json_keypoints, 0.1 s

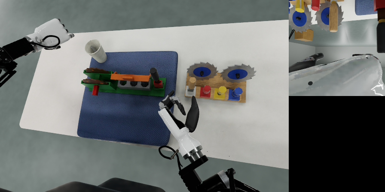R 360 -133 242, 88 -18 -44, 20 98 -1, 55, tips -36 108 225, -28 177 203, -40 120 159, -60 125 150, -80 130 142. L 552 358 215, 25 24 -94, 70 -71 0, 54, tips 36 109 226, 29 179 207, 41 123 159, 61 128 151, 82 135 145. Camera 228 -136 745, 22 23 -95, 14 -97 -20
{"right": {"points": [254.8, -110.9, 294.4, 353.2, -169.2, 242.2, 367.8, -95.8, 241.4], "thumb": [-35.8, 108.2, 224.7], "index": [-28.0, 177.4, 203.3], "middle": [-39.5, 119.9, 158.6], "ring": [-60.1, 124.9, 150.0], "little": [-80.2, 129.9, 142.0]}, "left": {"points": [522.1, 328.5, 327.7, 578.0, 331.1, 215.3, 525.6, 383.9, 215.0], "thumb": [35.7, 109.2, 226.0], "index": [29.2, 179.2, 206.7], "middle": [41.0, 122.8, 159.3], "ring": [61.4, 127.9, 151.2], "little": [81.8, 134.7, 144.8]}}

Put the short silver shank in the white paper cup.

{"right": {"points": [254.8, -111.1, 294.2, 352.8, -171.5, 242.1, 368.3, -93.8, 241.2], "thumb": [-35.9, 109.1, 224.5], "index": [-28.2, 176.7, 203.5]}, "left": {"points": [520.5, 334.0, 329.7, 578.5, 334.7, 217.2, 522.0, 391.4, 217.0], "thumb": [35.7, 109.5, 226.0], "index": [29.2, 179.0, 206.7]}}
